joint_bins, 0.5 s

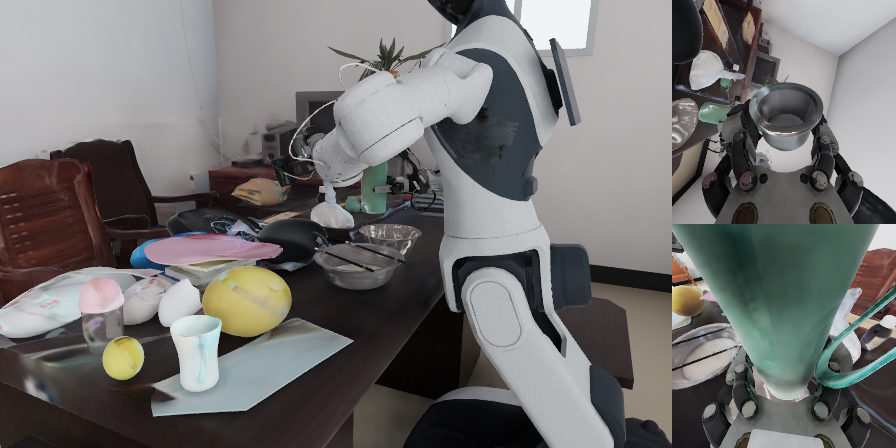R joints -92 -8 44 -123 -37 12 -35, 346 -185 199, 79 61 -6, 61 -79 0, 89. L joints 60 -10 -36 -135 -80 -21 4, 388 114 356, 71 -71 2, 23 26 94, 71. Camera -256 1226 493, 44 -86 -26, -89 -46 0

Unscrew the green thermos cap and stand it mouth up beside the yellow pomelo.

118 152 122 136 143 121 94 103 144 156 142 146 201 97 131 65
